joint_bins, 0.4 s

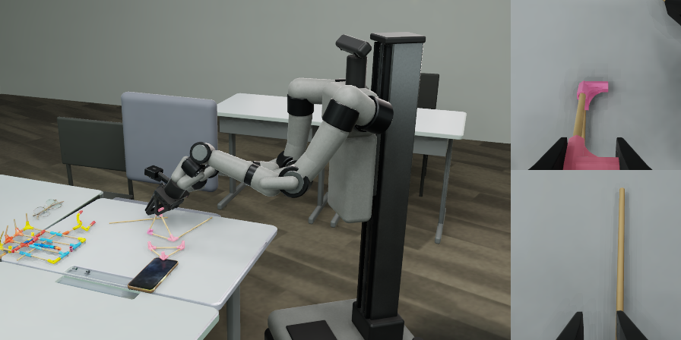R joints 2 7 1 -104 3 44 -6, 645 -208 38, 83 7 -55, 8 -100 0, 16. L joints -23 -8 -29 -86 -11 69 -26, 617 -85 88, 42 -40 -81, -70 -71 -2, 24. Torso joints 452. Base. Camera 739 1604 832, -23 -91 -34, -97 24 0

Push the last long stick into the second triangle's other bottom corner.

123 120 132 138 126 126 136 48 128 128 128 128 128 128 128 0 128 128 128 128
